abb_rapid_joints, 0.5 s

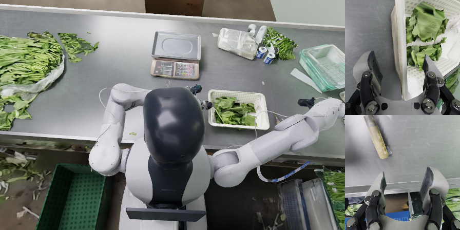R joints -117 47 43 -59 50 -46 43, 301 -736 128, 17 -11 -98, -3 -99 10, 63. L joints -1 -90 9 -90 -87 40 20, 407 -216 99, 41 -56 -72, -3 -79 61, 75. Camera -193 -9 1117, 46 0 -89, 5 -100 2
T_ROB_R: MoveAbsJ [-117.4,47.1,42.8,-58.8,49.7,-46.4,43.0], vmax, fine, tool0;
T_ROB_R: g_MoveTo 63.2;
T_ROB_L: MoveAbsJ [-1.1,-89.7,9.3,-90.4,-86.5,40.2,19.5], vmax, fine, tool0;
T_ROB_L: g_MoveTo 74.9;

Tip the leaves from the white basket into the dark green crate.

T_ROB_R: g_MoveTo 63.4;
T_ROB_L: MoveAbsJ [-2.2,-100.6,13.6,-84.0,-94.0,42.5,32.0], vmax, fine, tool0;
T_ROB_L: g_MoveTo 47.8;
